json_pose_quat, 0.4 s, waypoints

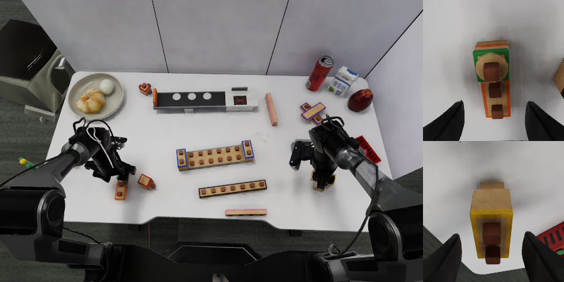R 250 -318 110, -12 -32 -94, 95 -32 -1, 49. L 224 314 67, -19 3 -98, -7 -100 -2, 49. Camera 2 0 859, 42 3 -91, 4 -100 -1
{"right": {"position": [0.250, -0.318, 0.110], "rotation": [0.099, 0.799, 0.575, -0.144], "gripper": 0.049}, "left": {"position": [0.224, 0.314, 0.067], "rotation": [0.014, -0.995, 0.034, 0.094], "gripper": 0.049}}

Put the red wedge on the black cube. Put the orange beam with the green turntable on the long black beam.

{"right": {"position": [0.250, -0.317, 0.109], "rotation": [0.099, 0.801, 0.573, -0.144], "gripper": 0.050}, "left": {"position": [0.224, 0.315, 0.056], "rotation": [0.001, -0.996, -0.005, 0.091], "gripper": 0.050}}
